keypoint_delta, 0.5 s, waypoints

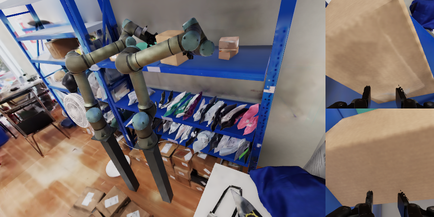R 94 366 1137, -25 23 94, 14 -95 27, 38. L -81 369 1288, 75 60 -27, -61 49 -62, 37. Camera 470, -11 59 80, 98 19 0

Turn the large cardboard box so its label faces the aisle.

R485512502500480508503487499 L509505493502497502497502497
